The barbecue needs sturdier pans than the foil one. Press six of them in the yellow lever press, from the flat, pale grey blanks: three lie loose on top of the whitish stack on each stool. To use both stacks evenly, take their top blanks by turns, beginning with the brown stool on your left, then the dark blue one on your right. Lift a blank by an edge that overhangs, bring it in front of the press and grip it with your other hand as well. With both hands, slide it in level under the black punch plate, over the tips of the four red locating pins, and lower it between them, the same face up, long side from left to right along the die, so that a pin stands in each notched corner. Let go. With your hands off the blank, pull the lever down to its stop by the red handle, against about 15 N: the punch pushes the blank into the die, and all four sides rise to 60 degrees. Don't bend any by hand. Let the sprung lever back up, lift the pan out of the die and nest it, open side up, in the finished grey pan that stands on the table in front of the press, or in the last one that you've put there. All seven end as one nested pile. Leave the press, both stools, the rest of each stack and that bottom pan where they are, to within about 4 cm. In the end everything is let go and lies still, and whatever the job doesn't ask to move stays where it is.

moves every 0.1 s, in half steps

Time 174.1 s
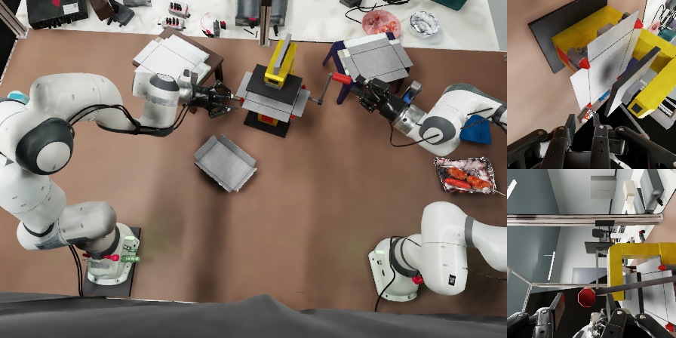C570 R586730411424500565500600500054e698681289 L491762410589545508527434571026e382661328

R448498525
R439500536500500500495
R435502542501500498495
R447504541
R461502537
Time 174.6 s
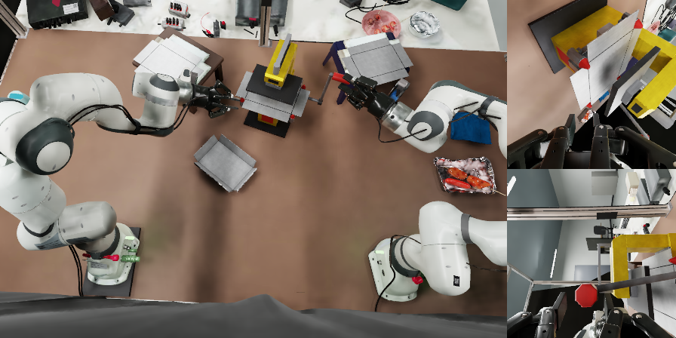C570 R576730413423499563498600500049e693678297 L491762410589545508527434570026e382661328

R481502531500504496490
R495502527499506497490
R503502523501506498460
R503502518500504500461
R501500517500504500463
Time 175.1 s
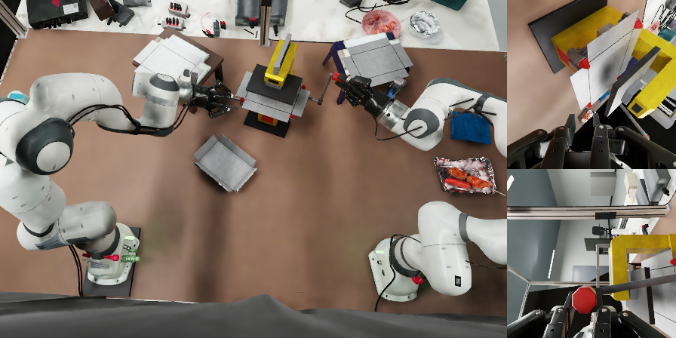C570 R574730414423500564500600499026e690676298 L491762410589545508527434570026e382661328

R501500517500504500472
R499500506500502500476
R495502497500502500476
R486510468500498500476
R478518440500494500490
R478518440500494500490
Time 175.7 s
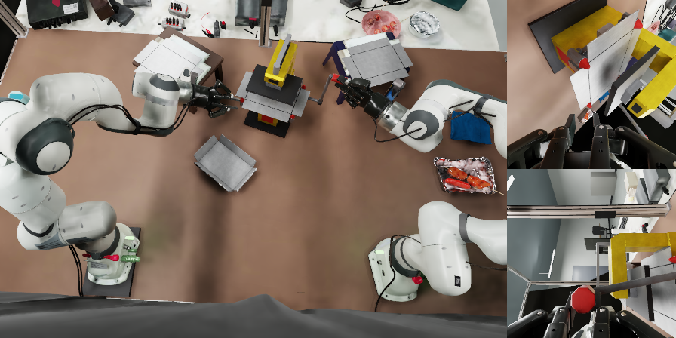C570 R574731413423500564500600500024e690676298 L491762410589545508527434570026e382661328

R472528422500490500490e499490471
R468538413498488499490e502494473
R465548399499486497490
R471542417499488497490
R469552416498488496490
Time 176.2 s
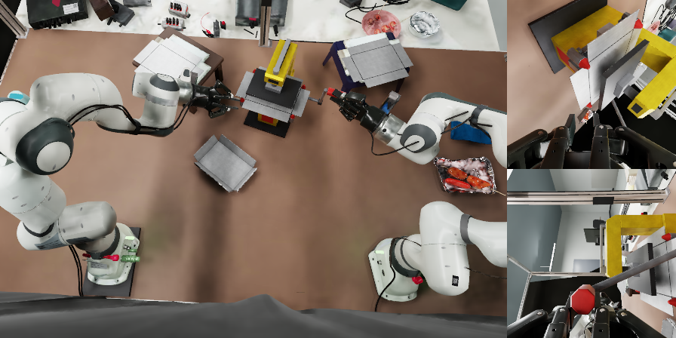C570 R569735401420499560499600500024e691675294 L491762410589545508527434570026e382661328

R468560413498486496490
R465572407498484496490
R470564421498486496490
R472572422497486493490
R473580425497486493490
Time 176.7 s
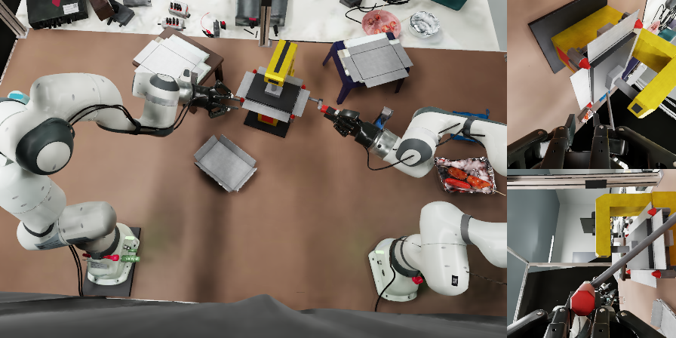C570 R565743389417500556499600499024e692676294 L491762410589545508527434570026e382661328

R474584426498486492490
R481570442498488492490
R476592427495484490490
R472614415491482488490e478492540
R470634403489480484490e470490554
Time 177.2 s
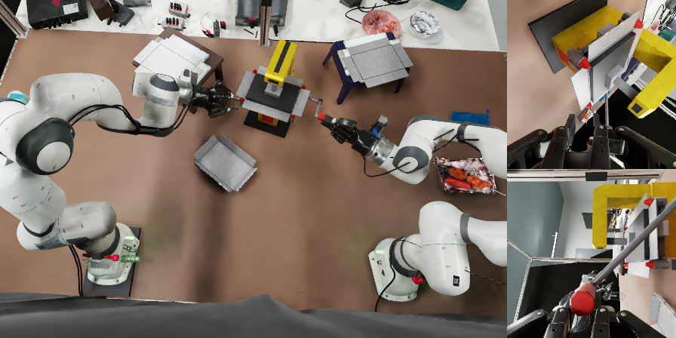C570 R563748384416497554498600502025e692677297 L491762410589545508527434570026e382661328

R473624414487482483490
R480606432489484484490
R483614436490484482490
R482628433490482482490
R481646428489480479490
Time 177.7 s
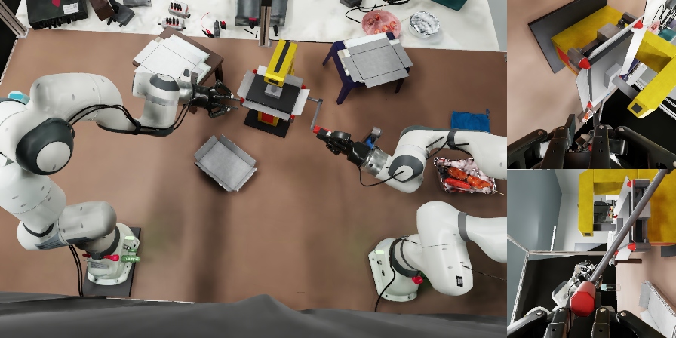C570 R560756377414497550497600502025e692679302 L491762410589545508527434570026e382661328

R485630440489482479490
R489632449489484479490e449492572
R492628455491486480490e452502576
R495618462491486480490
R496616467494488480490
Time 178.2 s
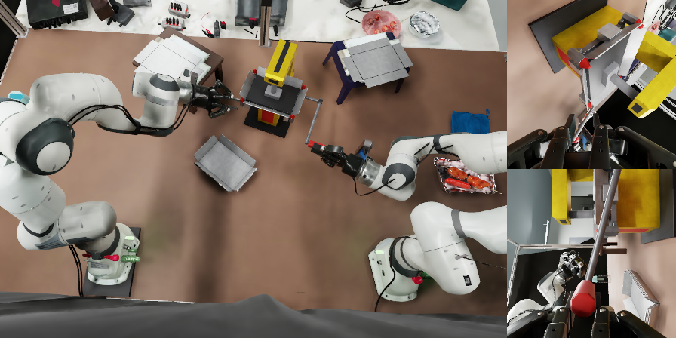C570 R558771371411500546500600498024e689682314 L491762410589545508527434570026e382660328

R499606474494488482490
R502596478494490482490
R502588480493490484490
R503580483493492484490
R505574484494492487490
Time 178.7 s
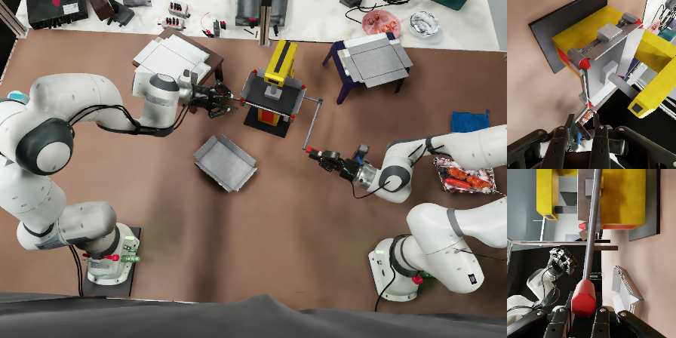C570 R557781369411502545502600499025e686685321 L490762410589545508527434570026e382660328

R504574486492492486490
R505578484490492485490
R505582484489494484490
R505588484487494483490
R505592484485494482490
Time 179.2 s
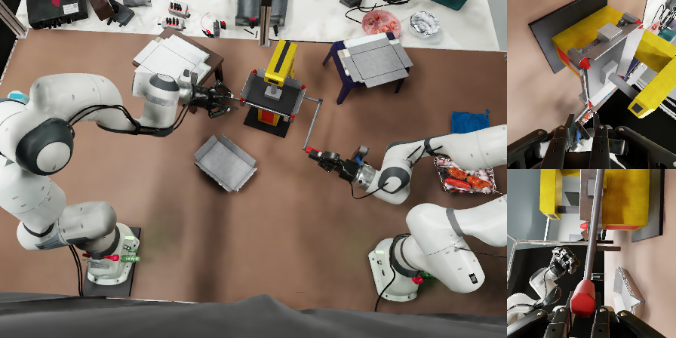C570 R557781369411500545501600502024e686687323 L490762410589545508527434570026e382660328

R505592484485492482490
R505590484484492481490e498530531
R505590484484492481490
R507590485484492481490
R507588485484492481490
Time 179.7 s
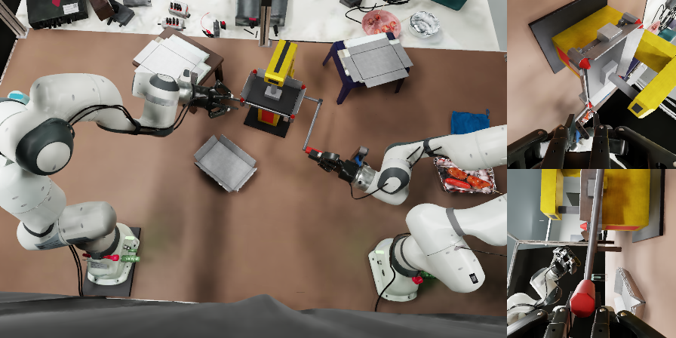C570 R557782369411499545500600503024e687689324 L490762410589545508527434570026e382660328

R507588485484492481490
R507588485482492480490
R507588485482492480490
R506578487484492481490
R505568491484492484490
R504540500487492490490
R504512509490492497490
R506472518491492499490
R508432526493492500490
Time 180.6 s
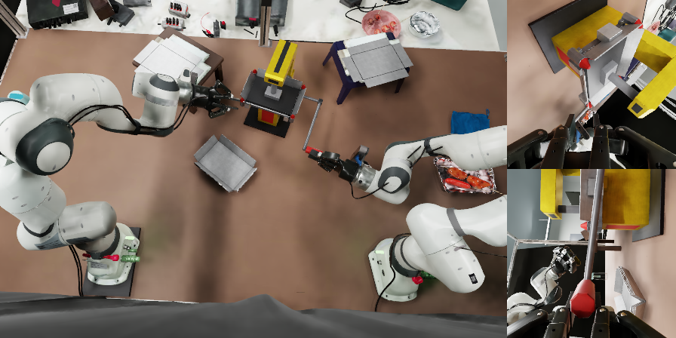C570 R557780369410499544500600502024e688687321 L490762410589545508527434570026e382660328

R515390542495498501490
R518360555497502501490
R526352574496510500490e477404364
R532356587496516500490e482426375
R537368602493520500490
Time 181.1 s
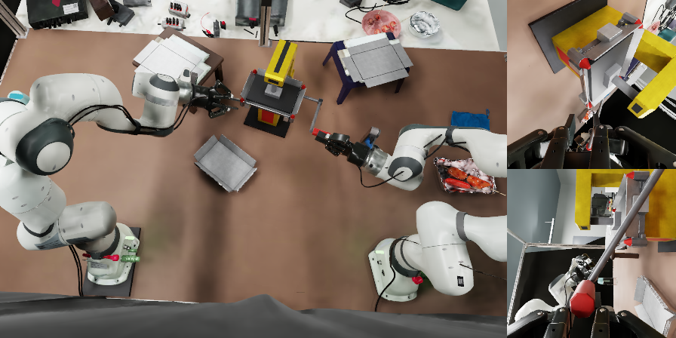C570 R560756378412498547500600503024e689676302 L490762410589545508527434570026e382660328

R542378609493522500490
R546392621493522500490
R550400630490524501490
R552420631490522501490
R553436630490520501490
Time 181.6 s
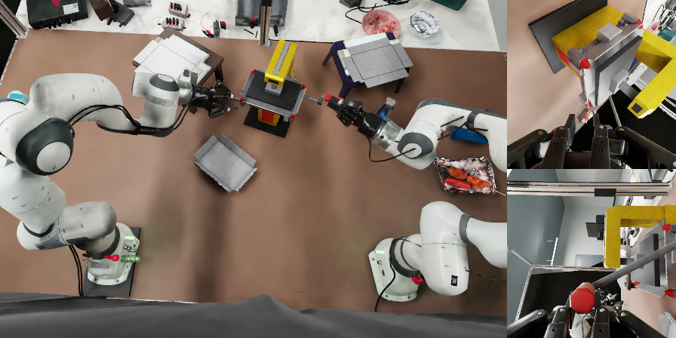C570 R568735399419497559499600504024e688673293 L490762410589545508527434570026e382660328

R545456611491516499490
R542468597491514499490
R533480573493512500490
R527486556495510501490
R519492537495506501490 L507506504497500501500
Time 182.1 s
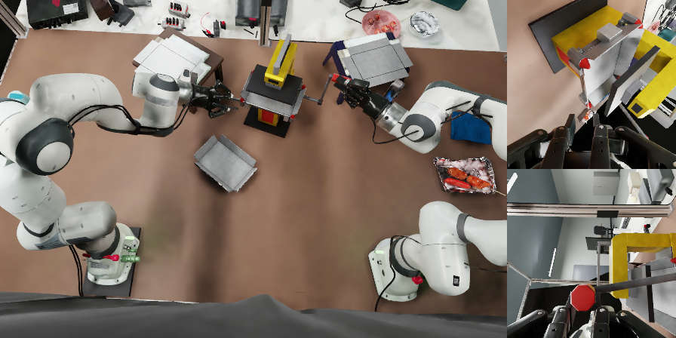C570 R573730413423499564500600502024e685671296 L490762410589545508527434570026e382661328

R515494525495504501490 L512512507
R513496517495504501490 L523524516493500503495
R511498513495502501490 L532534524491498504495
R511498513495502501529 L539544535490498505492
R511498513495502501529 L544552543490500505500
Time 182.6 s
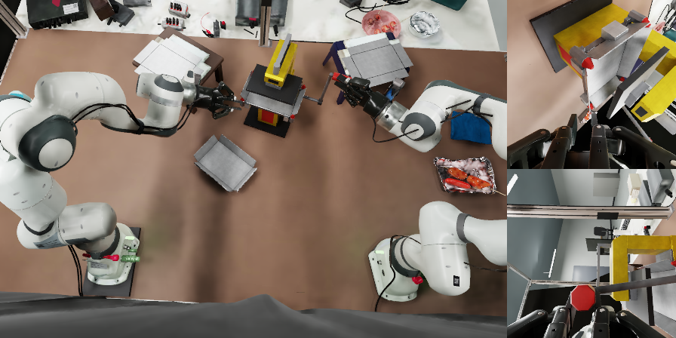C570 R574730414423499564500600502028e684670296 L494765410588546507527437573020e383662331

R518498509495502501528 L539548544492500505495
R524498498495502501520 L533542543493500503500
R539500477495502501510 L522532537
R553498455 L515524530
R552494429 L511518525
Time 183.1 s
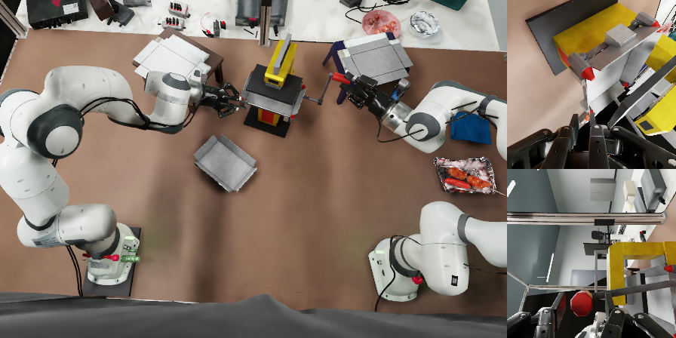C570 R579731414426501567501600500051e686671292 L498769413589546505528439575017e383667339

R547490410 L508514521
R528488400501494505500 L506512520
R511486397502494504500 L506514518
R500486414503494502500 L505512515
R496488430504494500500 L505510510
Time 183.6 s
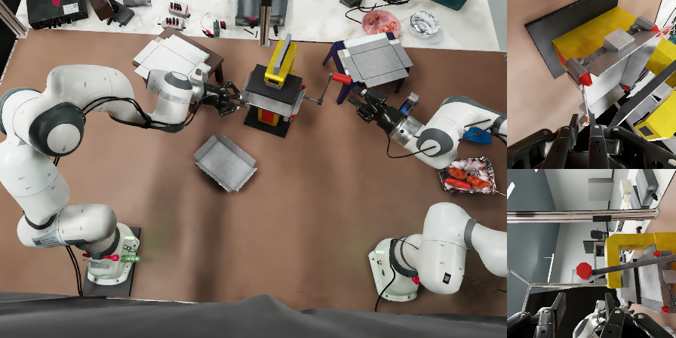C570 R584731401425501566499600498051e694676280 L498770415588548505528440575017e383668340

R497490454504496500500 L503506507
R500492469
R501492479
R500492484 L499496497
R500494484 L498496496
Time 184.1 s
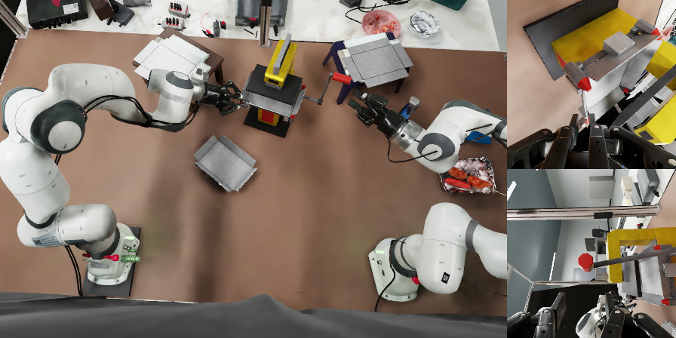C570 R584731398425500566498600498051e696678277 L499771416588548505528440575017e383669342

R500494484 L498496496
R501494487 L498496496
R503494490 L498496496
R503496495 L498496496
L498496496
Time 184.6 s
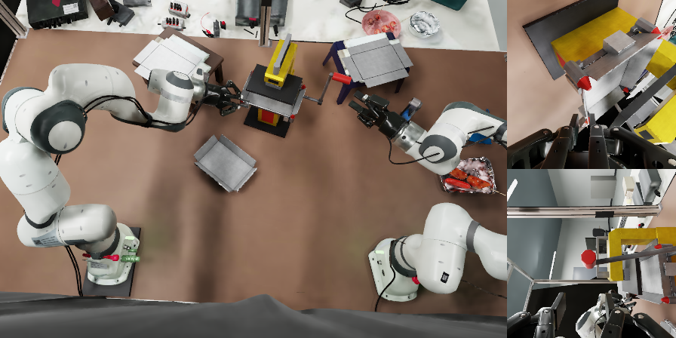C570 R584730396424500566499600500051e697679275 L499771416588548505528440575017e383669342

L497498498
L497498498
L497498498
L497498498
L497500498
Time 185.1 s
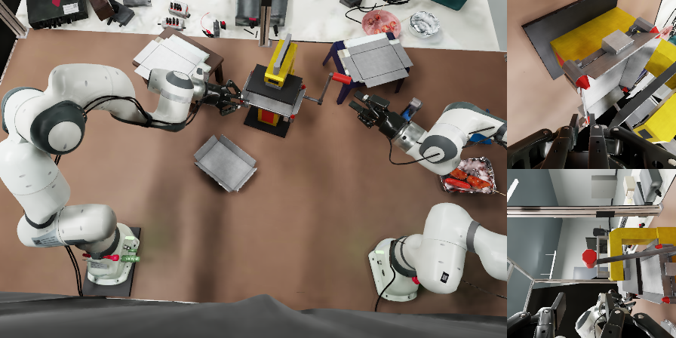C570 R584729396424499565499600500051e697679275 L499771416588548505528440575017e383669342

L495502497
L496502495
L497502498
L497502498
hold
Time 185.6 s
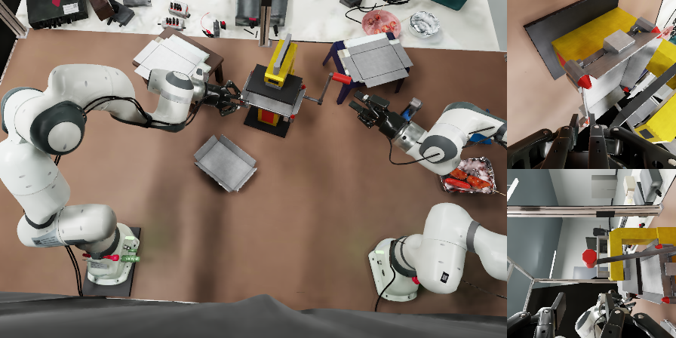C570 R584729396424499565499600500051e697679275 L499771415588548505529440575017e383669341

hold
hold
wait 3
L507506504
L514514508
L526528515497500501500
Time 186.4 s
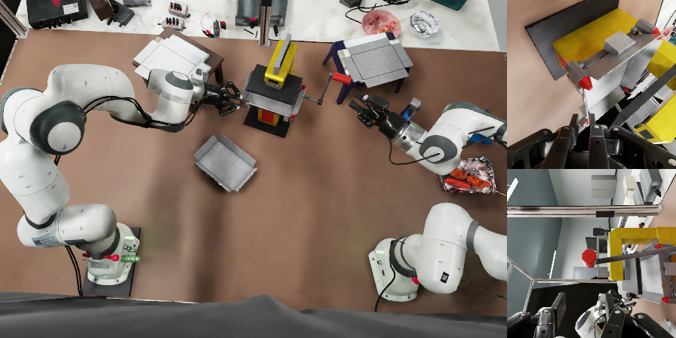C570 R584730396424500565499600500051e697679275 L498771415587548505529440575017e383669342

L538544523
L543548526
L544548529
L533538527
L525528524497500501500
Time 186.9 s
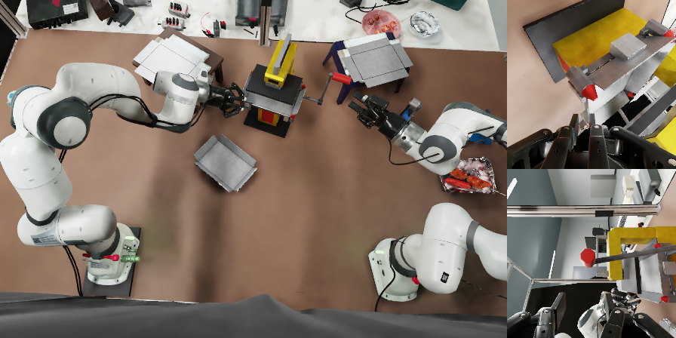C570 R584730395424500565500600500051e697679275 L502776416587549505529442576017e384673346

L517520522
L515516518
L514514515
L514516515497500501500
L513514513496500502494
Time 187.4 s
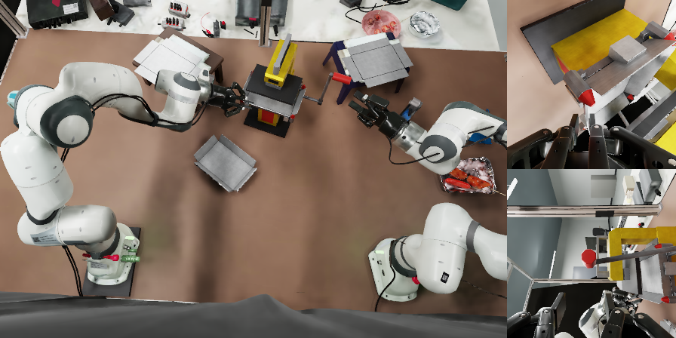C570 R584730396424500565499600500051e697679276 L503777418587549504529442576016e385674347

L510512511497500501494
L505506508497500501490
L501502503497500501494
L497498501497500501491
L497496498497500501495
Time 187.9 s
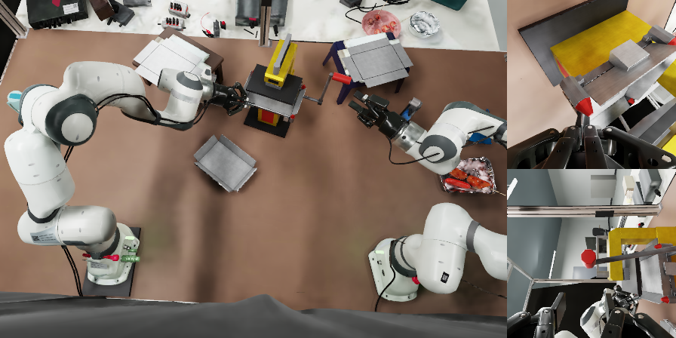C570 R584730396424500565499600500051e697679276 L505778419587550503529444578004e386676349

L497496498
L497496498
L498486496
L498476496499500497500
L498460496
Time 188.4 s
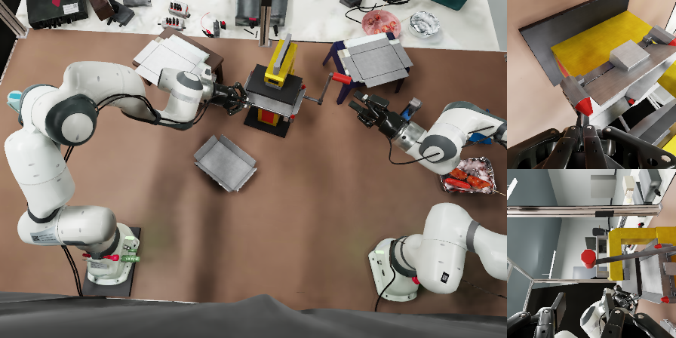C570 R584730396424500565499600500051e697679276 L505778419587550503529445578003e386676349

L496446495498500499497
L498436496
L498432496497502498497
L498442496
L498454496
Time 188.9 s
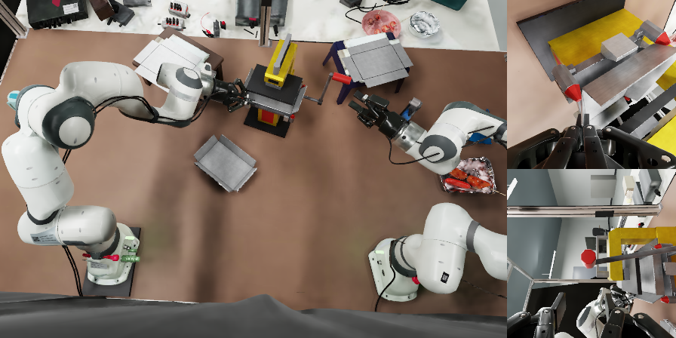C570 R584730396424500565499600500051e697679276 L505773419586551503529446579003e386674347

L496464495
L498474492
L499476490
L498480492
L497486493
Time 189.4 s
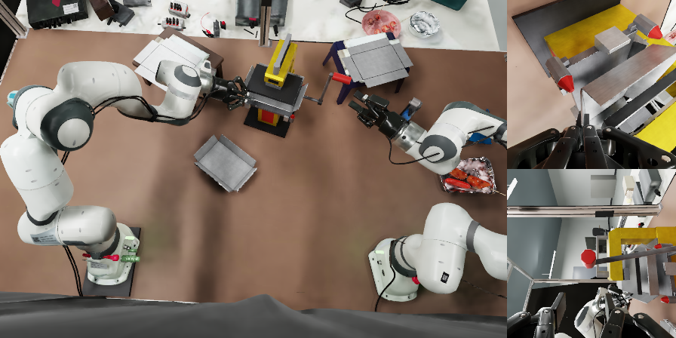C570 R584730396424500565499600500051e697679276 L505770419587550502529446579003e386672345

L494492494
L494498494
L496502495
L498504496
hold
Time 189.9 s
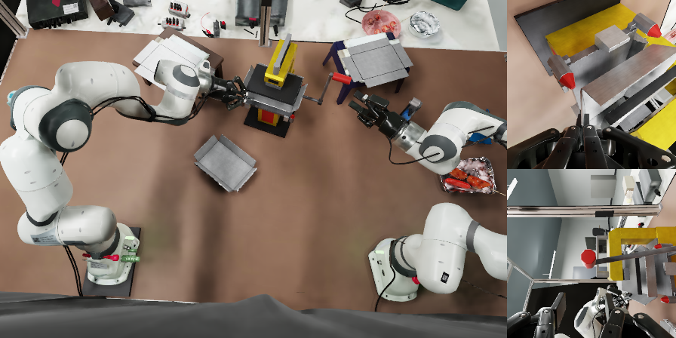C570 R584730396424500565499600500051e697679276 L504769419587550501529446579003e386671344

hold
hold
L503498502
L503498502
L503498502
L503498502
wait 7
L497500493
L493500484
L482500456
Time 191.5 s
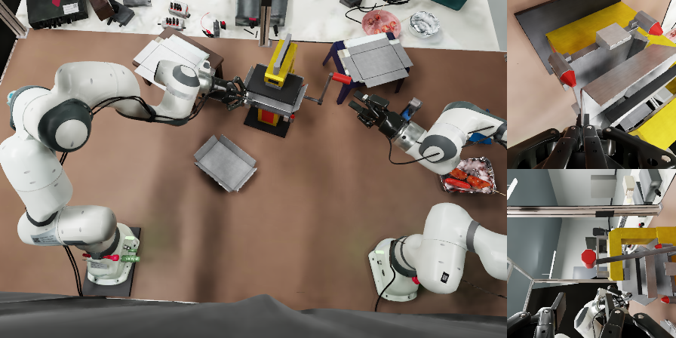C570 R584730396424500565499600500051e697679276 L504769418587549501529446579003e386671343

L471502429502498501497
L458502400
L446500381505498503497
L438498370507500504497
L434496365507500504497
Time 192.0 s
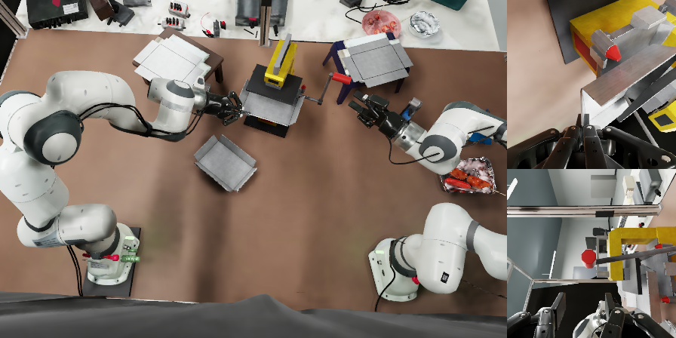C570 R584730396424500565499600500051e697679276 L500769401588548503527446580003e384664333

L431496367506500506497
L429496373507500504497
L421504391505506503497
L412512410505510503497
L393528429502518504497
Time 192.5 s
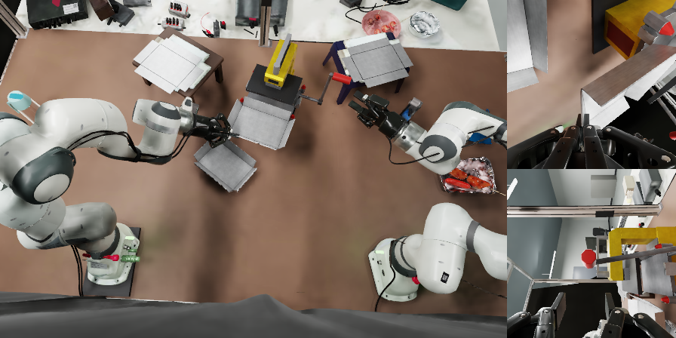C570 R584730396424500565499600500051e697679276 L489771381587549500531447579003e386656313

L381540445501522503497
L373550451498530503497
L369556454496532502497
L381554454495532501497
L392552454493530500497
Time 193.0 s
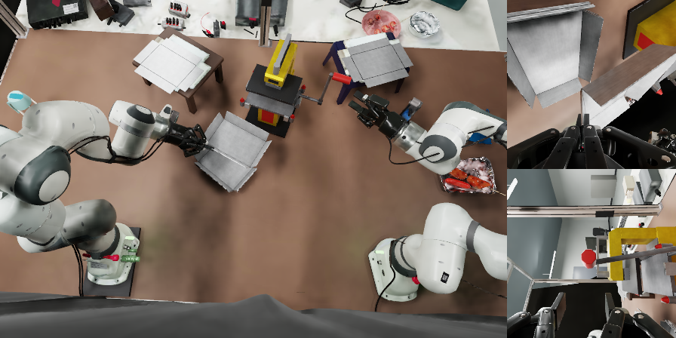C570 R584730396424500565499600500051e697679276 L465782373584553486545450574003e384655311

L415544458494528499497
L434538462494524499497
L456526471495520497497
L471518478496516495497
L486508485497512493497
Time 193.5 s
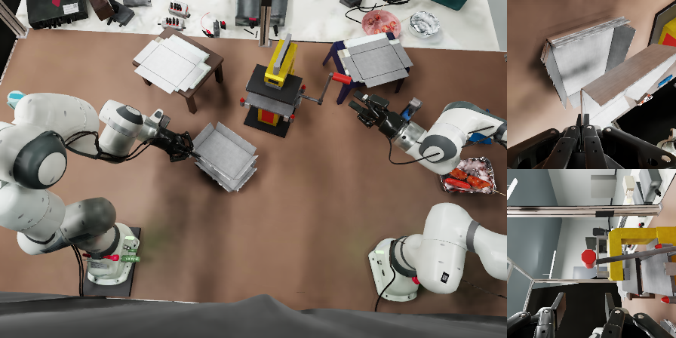C570 R584730396424500565499600500051e697679276 L454788368580554476553453570003e380656316

L493502489499508495497
L498498492499506495497
L500496493499506495497
L499496495499506495497
L499496495499506495497
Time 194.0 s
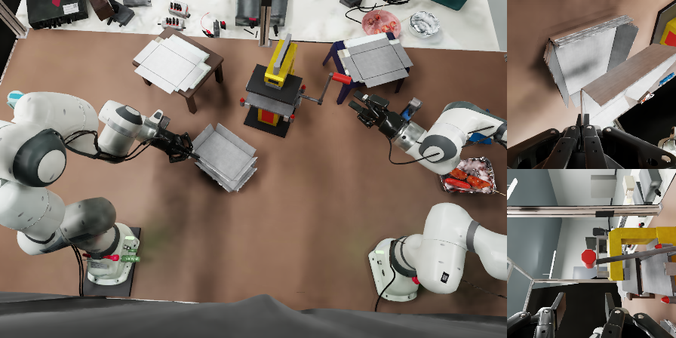C570 R584730396424500565499600500051e697679276 L454788367581553474554452570003e379656317

L498498496499504497497
hold
hold
L503498502
L503498502
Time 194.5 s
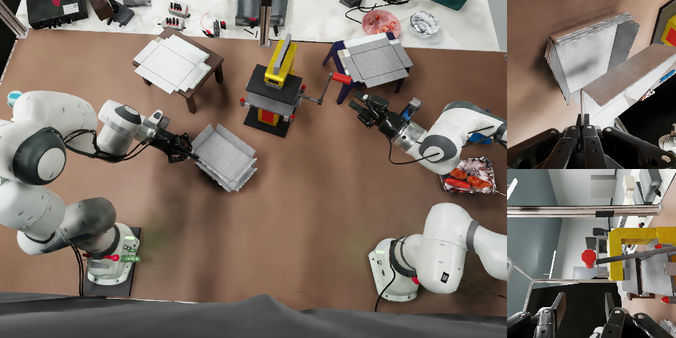C570 R584730396424500565499600500051e697679276 L453788367581552473554452569003e379656318

hold
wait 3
L502512497
L503522495
L504546493497502501497
L504570493
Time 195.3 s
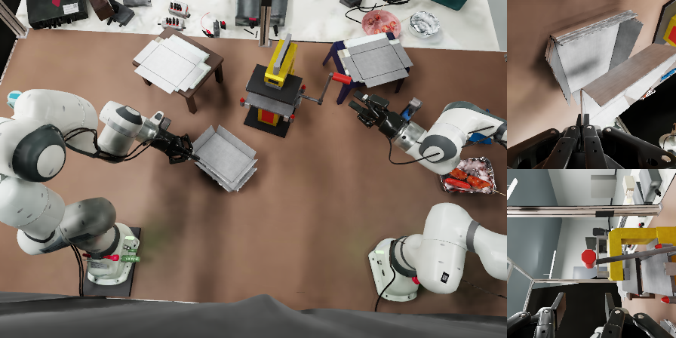C570 R584730396424500565499600500051e697679276 L454790366581551472554452569003e378657321

L502578497
L504578500
L505568503
L504560505
L503550507
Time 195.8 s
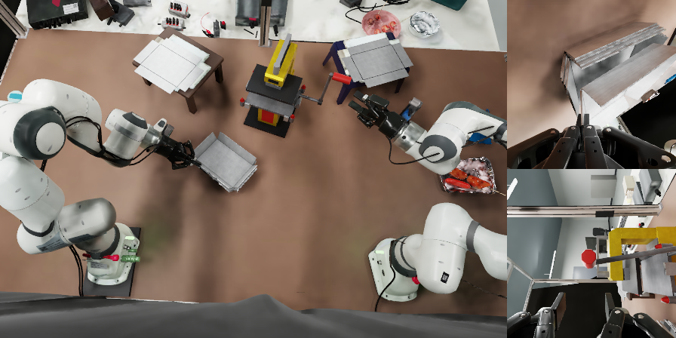C570 R584730396424500565499600500051e697679276 L454801365581550471554453570003e373663333

L501544505
L501532505
L501522503
L501516503502502504514
L499514502504502505511
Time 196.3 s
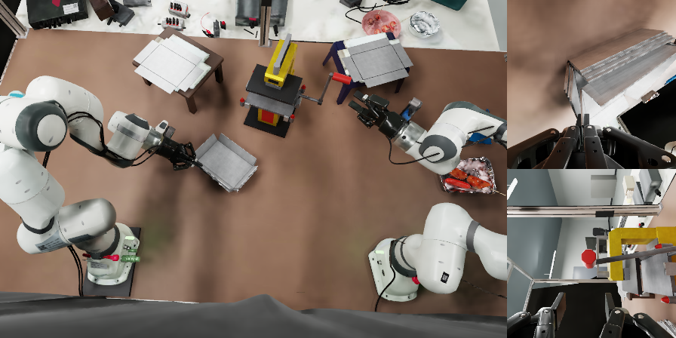C570 R584730396424500565499600500051e697679276 L454805365582550471554453570008e372666338

L499512502504502505511
L497512501503500507500
L493504496
L490494489
L482478480
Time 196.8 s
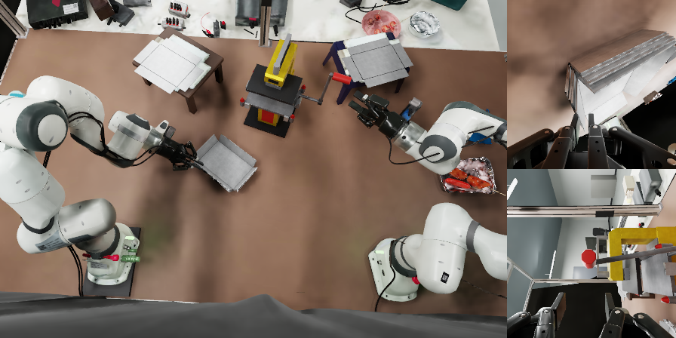C570 R584730396424500565499600500051e697679276 L454805365581551471555453569015e372665337

L472464469
L472446469496500507500
L474430470490498508500
L471426482489496510500
L467428489491496511500
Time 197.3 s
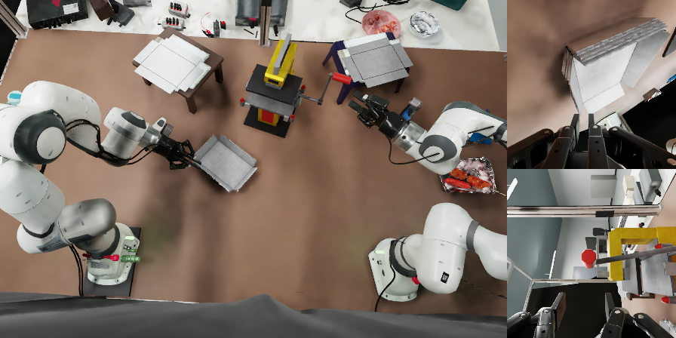C570 R584730396424500565499600500051e697679276 L453797364580551469556454569015e375661329

L455438505501496505500
L445448518509496501500
L428452538521494492500
L415450556532492482500
L399444579543492475507
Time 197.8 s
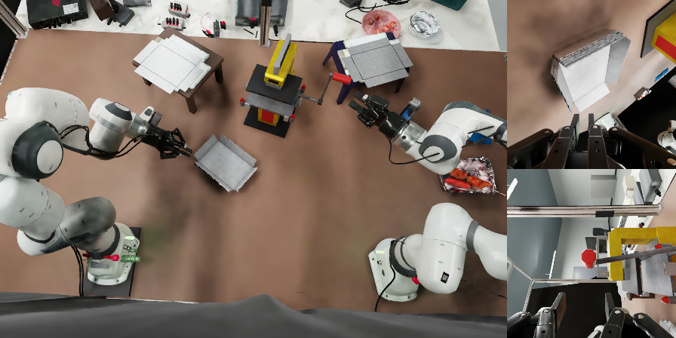C570 R584730396424500565499600500051e697679276 L444788373583551478552444564015e376657319

L391438595551492470507
L388434612555494468519
L389432622555496468514
L393436627552500468523
L395444631546504470513
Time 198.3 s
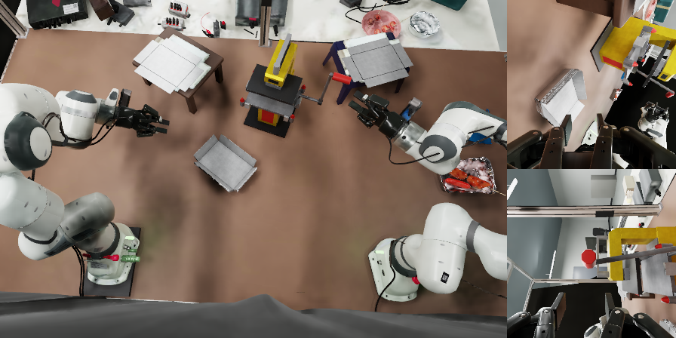C570 R584730396424500565499600500051e697679276 L423776396592540497538417541039e368658320

L396452634543510472515
L397458636539512474508
L397462641535518477505
L397464644531520479500
L398468646526526483500
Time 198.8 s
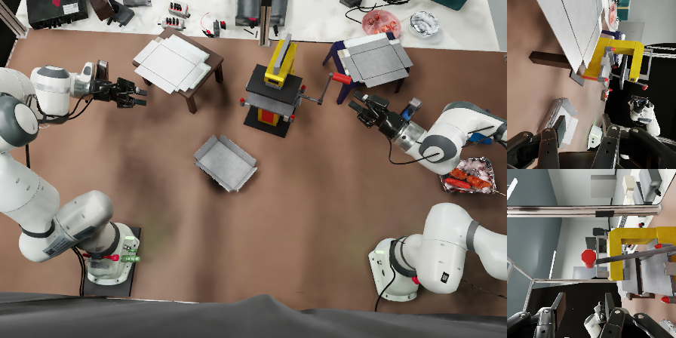C570 R584730396424500565499600500051e697679276 L406768418595532499531407517051e355665332

L398472646524528487500
L405478634520530491500e428620611
L411482624516530493500e440628607
L426488603509526496500
L442492589504524498500
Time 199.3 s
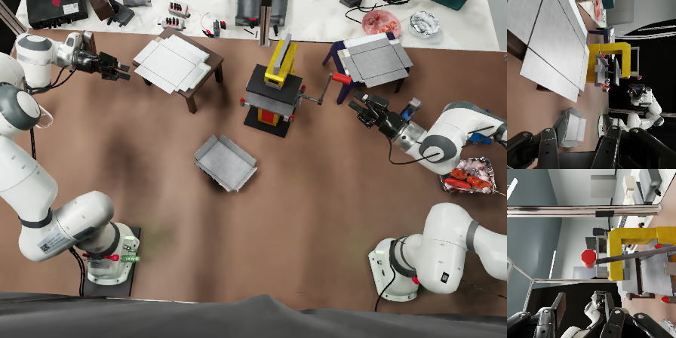C570 R584730396424500565499600500051e697679276 L388762443595530487530405496051e344683349

L458496566501518498500
L469498547498514499500
L479498527497508498500
L485496514494504499500
L488494504494502499500
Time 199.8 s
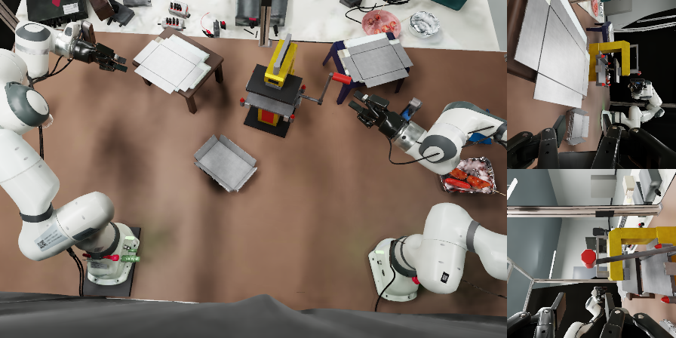C570 R584730396424500565499600500051e697679276 L384763451594530482529404492051e341694356

L488494500493502500500
L490494497495502501500
L491494495
L493496496
L495498497
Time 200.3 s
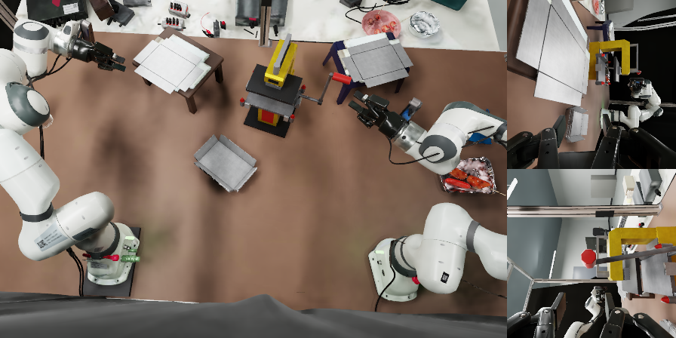C570 R584730396424500565499600500051e697679276 L383762450594530481529405494051e341695357

hold
hold
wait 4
L507506497499500497500
L510514495499502495500
L525538485497506486500
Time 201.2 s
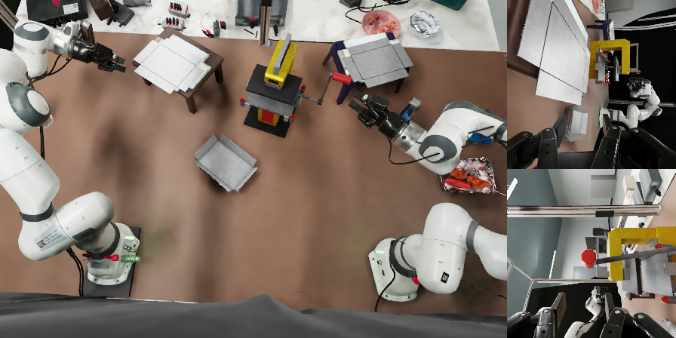C570 R584730396424500565499600500051e697679276 L384763450594529480528404495051e341696357

L539558477496510479500
L553578471496512472500
L558586470498512468500
L554576476498510468500
L546560486500508472500
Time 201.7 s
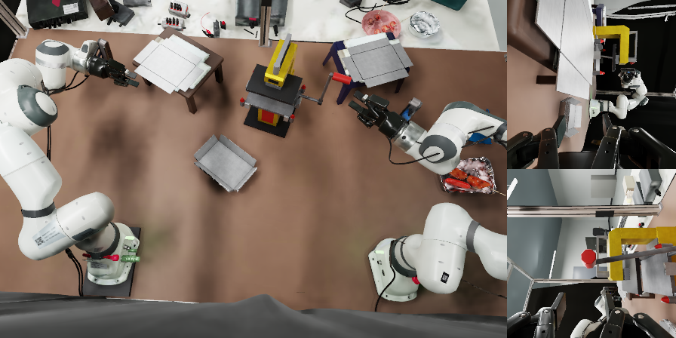C570 R584730396424500565499600500051e697679276 L392778443595514471515401500051e340707362

L534532509503500476500
L527512528503494479500
L525494543504488481500
L525486552504484481500
L521484550503484483500
